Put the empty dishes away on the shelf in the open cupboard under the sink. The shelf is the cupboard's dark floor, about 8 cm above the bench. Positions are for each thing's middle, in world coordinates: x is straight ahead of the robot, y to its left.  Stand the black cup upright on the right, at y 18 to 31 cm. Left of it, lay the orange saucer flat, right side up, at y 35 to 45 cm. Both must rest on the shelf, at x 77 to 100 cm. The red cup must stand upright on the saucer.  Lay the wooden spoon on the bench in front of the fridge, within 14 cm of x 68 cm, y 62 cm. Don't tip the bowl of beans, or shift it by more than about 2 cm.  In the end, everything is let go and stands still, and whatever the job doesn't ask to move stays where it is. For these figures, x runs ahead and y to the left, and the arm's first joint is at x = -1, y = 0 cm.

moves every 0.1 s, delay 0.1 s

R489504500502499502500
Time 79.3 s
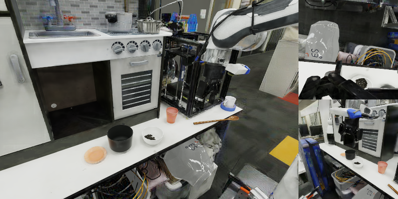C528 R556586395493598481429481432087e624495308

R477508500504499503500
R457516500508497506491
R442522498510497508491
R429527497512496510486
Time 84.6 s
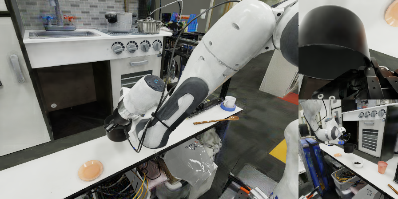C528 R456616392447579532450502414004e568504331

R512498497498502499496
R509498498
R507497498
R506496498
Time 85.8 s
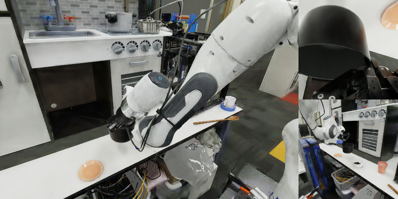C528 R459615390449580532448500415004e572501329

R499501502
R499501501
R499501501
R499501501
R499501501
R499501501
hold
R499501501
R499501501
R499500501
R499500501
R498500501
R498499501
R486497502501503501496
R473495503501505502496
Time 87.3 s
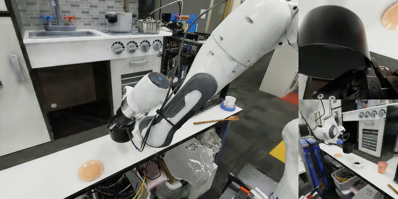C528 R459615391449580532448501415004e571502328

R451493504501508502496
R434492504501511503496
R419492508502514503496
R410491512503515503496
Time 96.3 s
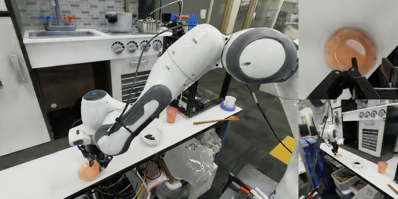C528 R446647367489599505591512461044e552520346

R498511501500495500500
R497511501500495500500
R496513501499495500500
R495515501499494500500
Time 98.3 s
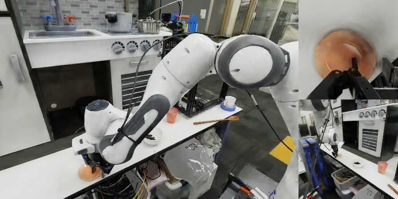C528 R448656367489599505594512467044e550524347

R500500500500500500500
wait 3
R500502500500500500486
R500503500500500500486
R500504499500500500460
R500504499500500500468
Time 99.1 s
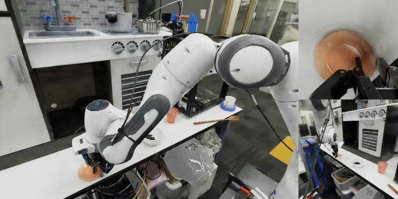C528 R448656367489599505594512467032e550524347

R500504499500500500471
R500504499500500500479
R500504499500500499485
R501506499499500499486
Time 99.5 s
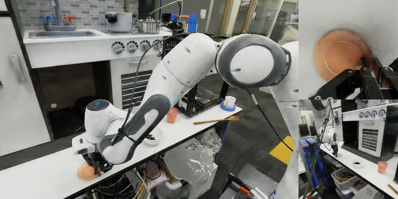C528 R447655367488599505594513467014e550523347

R500496500499500499487
R499486500499499499490
R498476501
R498467501499499500490
R498458504501501504489
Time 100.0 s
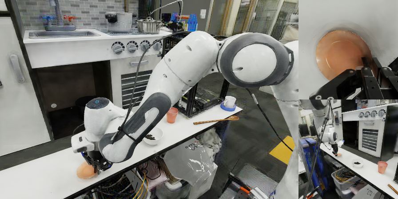C528 R447652368487599506594514468011e551522347

R498452507502503507491
R500451510503506510493
R501451513505508513495
R503465510504506510500
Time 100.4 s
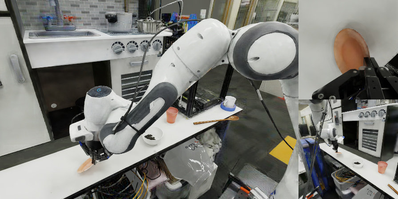C528 R444640370480597510591522465003e555517344

R505478505503504506500
R505489501
R502494499
R500496499
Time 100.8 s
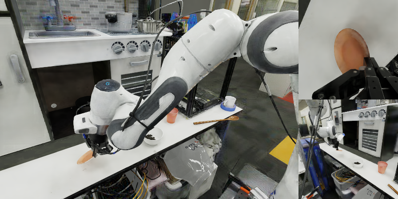C528 R445634372474596513588529462003e559512342

R499495500
R499495501
R500495501
R500497501
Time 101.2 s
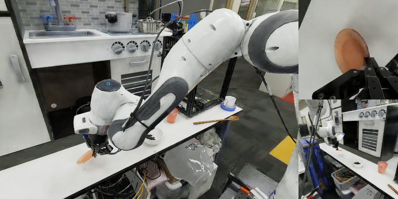C528 R445633372474595514587530462003e560512342

hold
hold
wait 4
R497499509502502503497
R494496518504504507497
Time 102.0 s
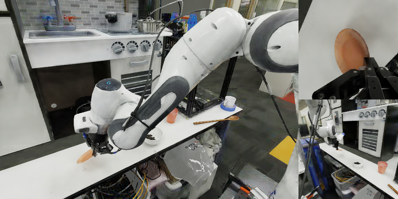C528 R445633373473595514587530462003e560512342

R490493533508507514497
R487491544510510519497
R482491552512512523497
R476491556512513524497
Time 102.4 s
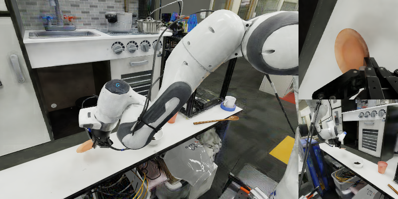C528 R442629384461589525579546459003e559512341

R467496550510510520497
R458500543508508516497
R448504536506505511497
R441506533505503508497
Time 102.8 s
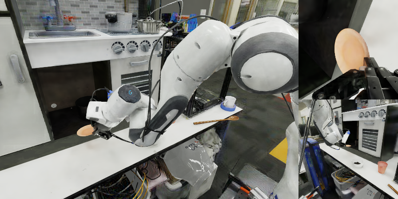C528 R436626398448577538562564455003e552517336

R437508530504501505497
R437510530503500503497
R438512530
R439513530
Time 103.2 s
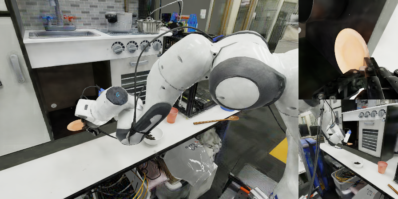C528 R422625405445572542558569456003e545526339

R448515526
R457518521
R472522514
R483524508
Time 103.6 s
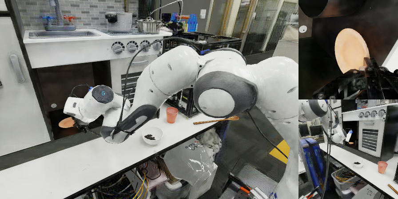C528 R410627411444571543557570457003e540536345

R489520505
R492514504
R493509504
R494507504
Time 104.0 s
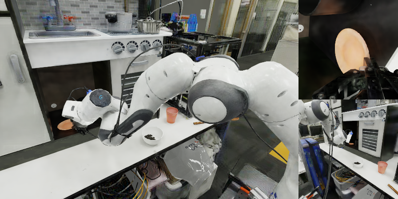C528 R408630411444571543557570457003e538540346

R495508504
R495508504
R496509503
R497506502
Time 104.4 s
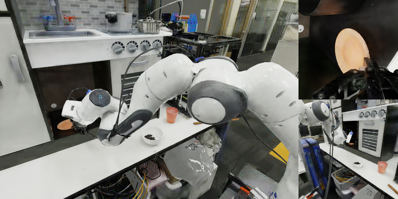C528 R407631412444571542557570457003e538541346

R498503501
hold
hold
hold
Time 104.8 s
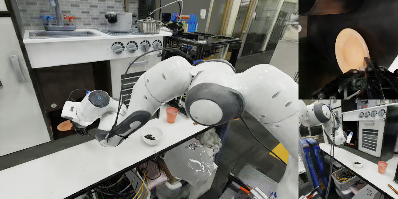C528 R406633413444572542558570457003e538543347

hold
hold
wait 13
R501499499500500500514
R501498499500500500511
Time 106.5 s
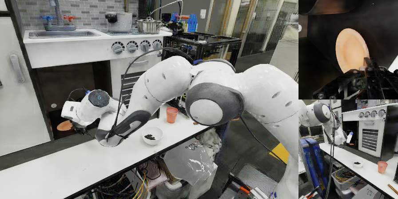C528 R406632413444572542558570457003e538543347

R500496499500500500519
R500495499500500500516
R504488496500500500507
R509481492
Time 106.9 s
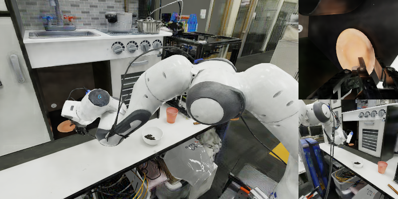C528 R407631413444572542558570457022e538542347

R517478487
R523476484
R538482487499503501500
R550489491497507503500
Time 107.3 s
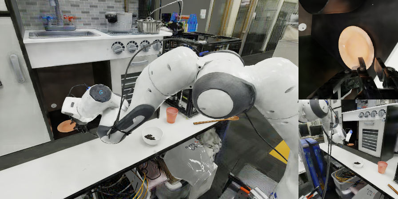C528 R410626410445572542558569457022e541535344

R567496504493515508508
R578501515489523512508
R586502523486528515514
R589502525484531517507
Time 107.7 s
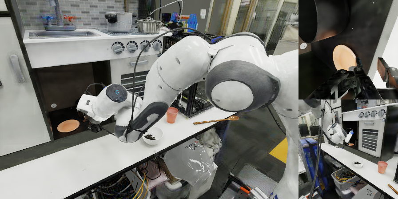C528 R428625413447572546546569445031e545526338

R588500524484532518513
R586499523484532518506
R583497523484532518513
R581496523485532518506
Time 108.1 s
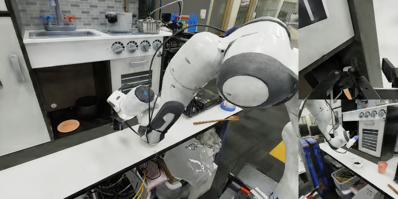C528 R452627422452572551518565426045e549520333

R580494525485532518512
R579493526486531519506
R577493527486531519514
R577492530486531520510
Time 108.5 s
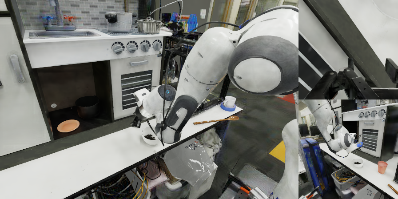C528 R482630432461574555478550416056e556513335

R577491532486532520514
R575490532486532520507
R573489533487532520513
R572489533487532520506
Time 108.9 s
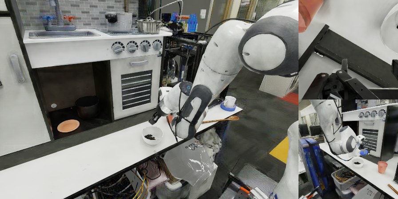C528 R506631440468577555447534422072e564509342

R570490533488530519512
R568490533488529518506
R557490529490525515510
R546490526491521513506
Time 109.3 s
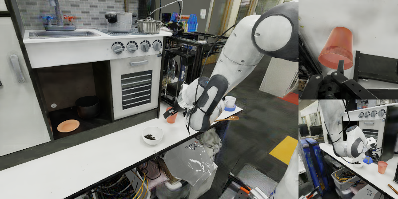C528 R533632450473580554418511443083e579504352

R525491518495513509500
R509492512497508506500
R498493509499504503500
R493494507
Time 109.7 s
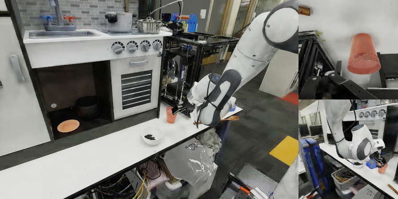C528 R543631454474581552411501454088e588503355

R494494507
R496494509
R498494510
R498496509
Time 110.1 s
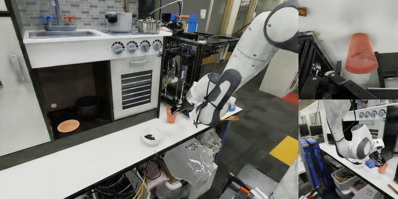C528 R542630454474581552410500455088e589503355

R499498507
R500500503
hold
R500502500
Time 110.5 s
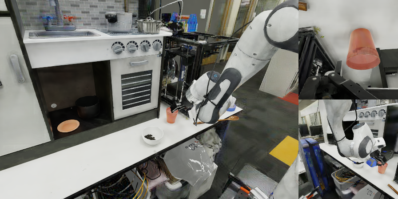C528 R542629456474581553410500456088e589503355

R500503500
R500502500
R500502500
R500502500
R500502500
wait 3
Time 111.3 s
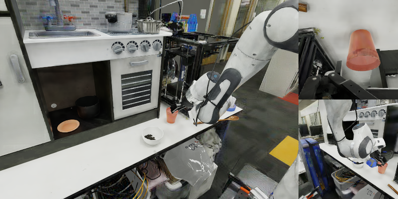C528 R542630456474581552410500456088e589503356

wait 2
R496506507
R494513513
R491520520
R489525525
R488524526
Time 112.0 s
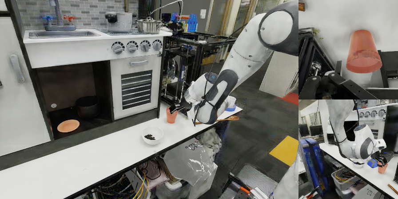C528 R541632458475581552410500456088e587504358

R488521525
R488517523
R489513522
R489511522
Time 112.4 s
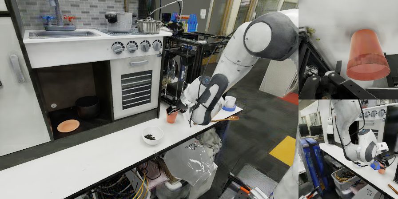C528 R538639464475582552410501456088e583510365

R489510521
R492507516
R495505510
R497503505501500501460
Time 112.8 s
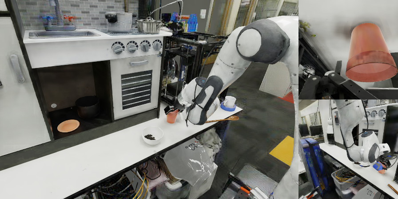C528 R535641469474581552410500456088e582514369

R498501502501500501460
R499500501501500501460
R499499501501500501460
R499499501501500501460
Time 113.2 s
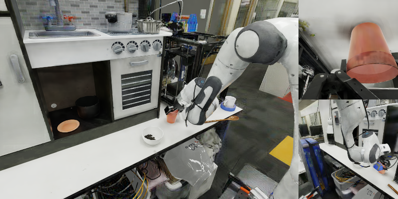C528 R535642470474581553410500456075e581515370

R499500500501500500460
R501486498500500500460
R502473496
R507454489500497500490
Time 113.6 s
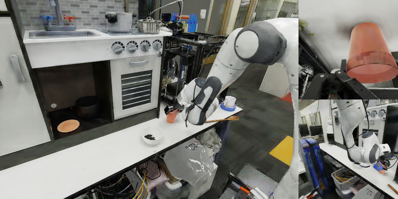C528 R535642470474581553410500456075e581515370

R512440481500496499490
R519438475499496498490
R522442470499496498490
R519461472498497497490
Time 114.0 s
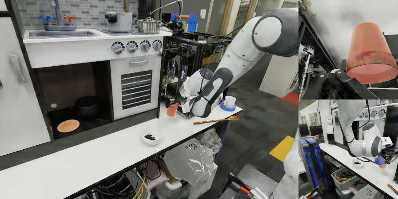C528 R534627470469579554412498452075e591508365

R516479477498498496490
R512493482498499496490
R507500485498499496490
R505502488498499496490
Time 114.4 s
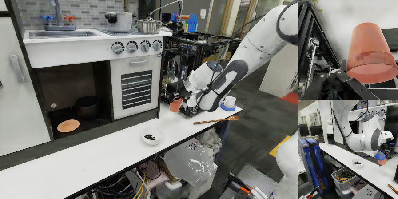C528 R538619466468579553413497452075e599503359

R505500490499499496490
R505498492499499497490
R505497495
R504497497
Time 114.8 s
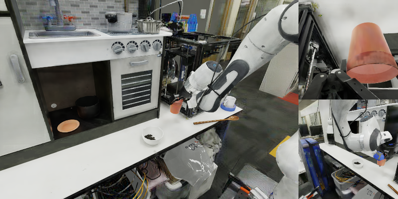C528 R538620464470580551413499451075e599502358

R503498499
hold
hold
R498501502
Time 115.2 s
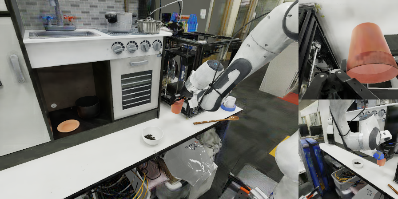C528 R539619463471581551413500451075e600501357

R498501502
R499501502
R499501502
R499501502
R499501502
R498501502
R498501502
R498501502
R498501502
R498501502
R499501502
R499500502
hold
